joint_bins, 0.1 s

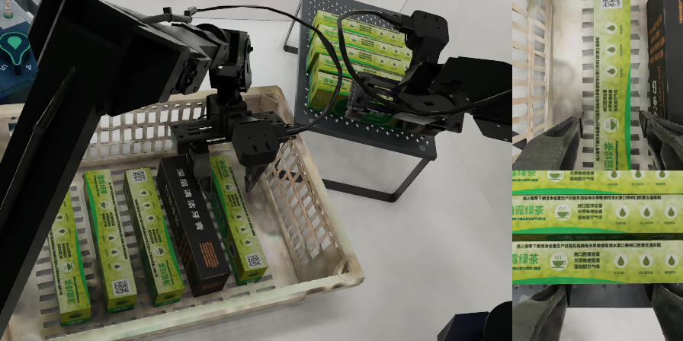R joints 22 -5 43 -37 33 66, 348 -217 160, 49 -14 -86, -26 -96 1, 69. L joints -36 39 -2 -21 70 146, 304 -15 55, -39 -13 -91, -15 99 -8, 51. Camera -118 201 713, 54 -31 -78, -18 -95 26

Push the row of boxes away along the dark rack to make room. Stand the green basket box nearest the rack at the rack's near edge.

124 133 122 131 127 122 255 128 128 128 128 128 128 166
